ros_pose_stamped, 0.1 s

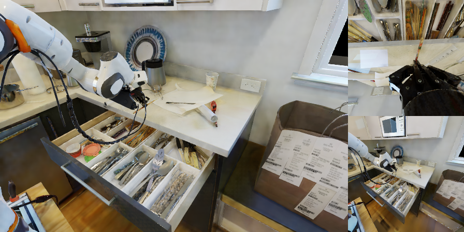R 675 139 72, 49 11 -86, -9 99 7, 5. Camera 137 -554 536, 63 57 -53, 66 -75 -2
pose: {position: {x: 0.6751, y: 0.1392, z: 0.0717}, orientation: {x: -0.036, y: 0.964, z: 0.048, w: 0.258}}
gripper: {position: 0.0053}

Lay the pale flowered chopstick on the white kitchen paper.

pose: {position: {x: 0.7709, y: 0.1479, z: 0.0628}, orientation: {x: 0.049, y: 0.965, z: 0.063, w: 0.248}}
gripper: {position: 0.0001}
